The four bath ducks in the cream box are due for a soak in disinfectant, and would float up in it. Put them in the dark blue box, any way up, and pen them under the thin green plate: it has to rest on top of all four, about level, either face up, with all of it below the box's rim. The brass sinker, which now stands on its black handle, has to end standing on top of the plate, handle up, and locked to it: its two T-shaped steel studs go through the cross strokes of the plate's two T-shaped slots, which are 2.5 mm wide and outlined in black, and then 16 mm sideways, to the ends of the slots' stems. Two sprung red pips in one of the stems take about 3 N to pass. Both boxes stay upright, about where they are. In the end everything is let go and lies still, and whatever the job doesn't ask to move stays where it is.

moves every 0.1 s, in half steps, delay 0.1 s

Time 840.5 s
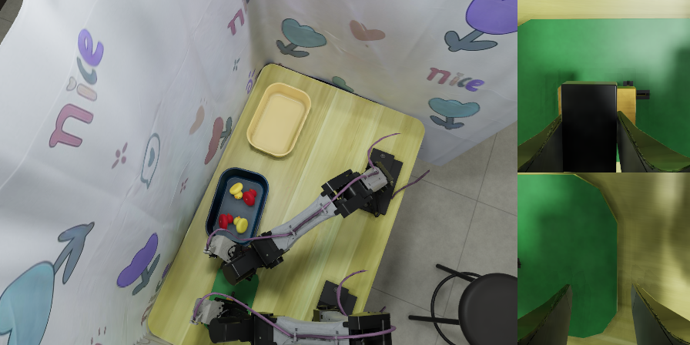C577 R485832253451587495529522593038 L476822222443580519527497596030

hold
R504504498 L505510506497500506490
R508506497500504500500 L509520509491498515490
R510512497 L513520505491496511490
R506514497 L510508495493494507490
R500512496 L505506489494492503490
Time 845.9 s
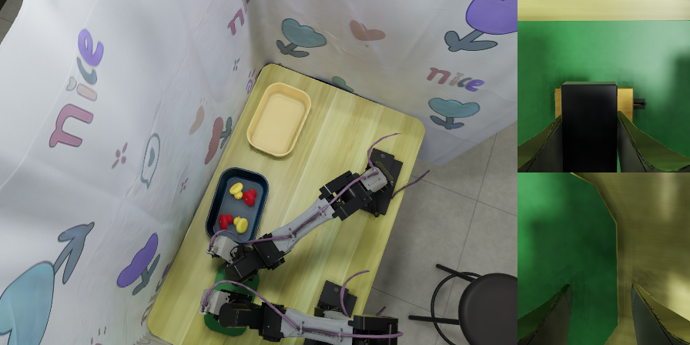C577 R486837253450587496531521593038 L477826226437576514525503597030

L504502502
L502502502
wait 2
R497496490492500501500
R494494479486500501500
R496494476484500500500
R498492480486502499500
R496492482488502499500
R498492482488502499500
R496490482486502501500
R496488482486502501500
R496484482486502501500
R496480482486502501500
R496480482486502501500
R496478482486502501500
R496478482486502501500
R496478482486502501500
R496478482486502501500
R496478482486502501500
R496478482486502501500
R496478482486502501500
R496478482486502501500
R496478482486502501500
R496474482486502503500
R494468483484502504500 L500500500504500500490
R494464483484502506500
R494462483484502506500 L500500502506502497490
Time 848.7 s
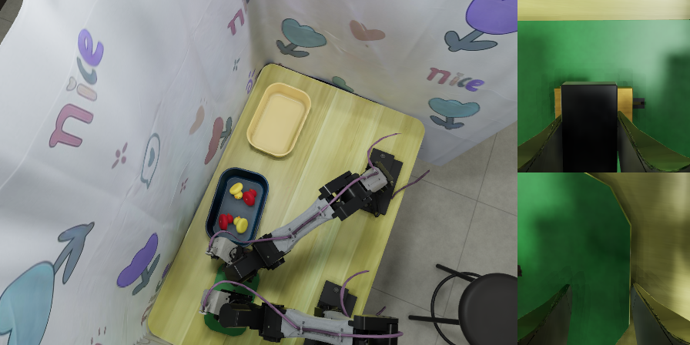C577 R485836251450586493530524592038 L477826226437576515525502597030

R494458483484502506500
R494452481483502506500 L498498502
R492448481483502508500
R492444481483502508500 L498498500504500500490
R492440481483502508500
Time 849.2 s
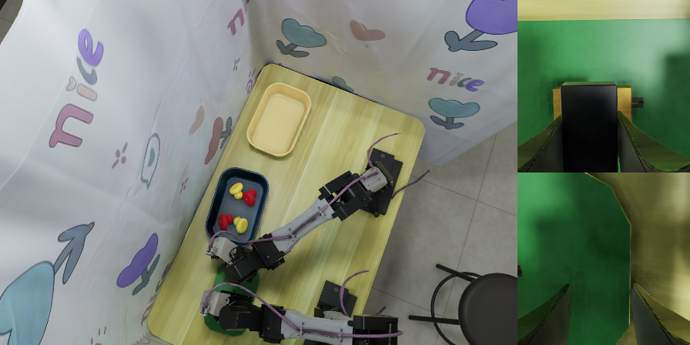C577 R485836251450586493530524592038 L478826226437576517526500596030

R492436481481502508500
R492436479481502508500
R492436479481502508500
R492436479481502508500
R492436481481502508500
R492436479481502510500
R492438481483502510500
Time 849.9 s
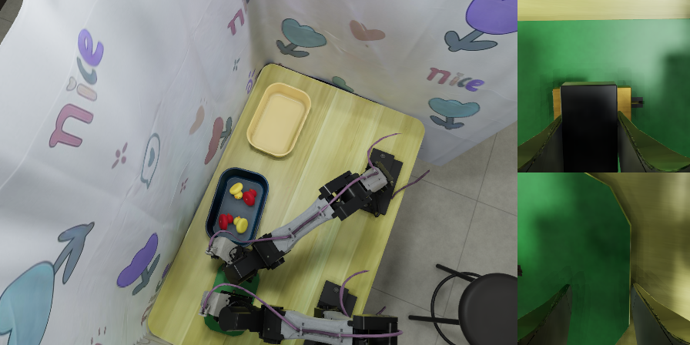C577 R485836251450586493530525592038 L478826226437576518527500596030

R492444481485500510500
R492460485489500507500
R496482500
R495502509506502501500
R495506511508502501500
